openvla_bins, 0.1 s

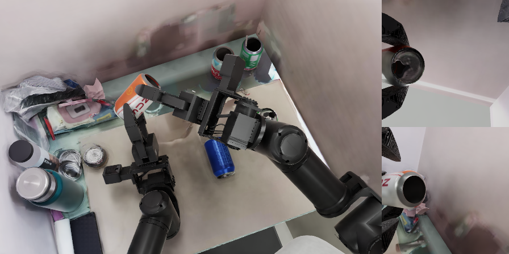R -102 -80 811, -77 -30 55, 53 16 83, 92. L -150 -63 827, -25 -86 -44, 4 45 -89, 61. Camera 1023, 0 -31 -95

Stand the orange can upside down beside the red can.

127 127 130 129 129 128 255 128 128 128 128 128 128 122
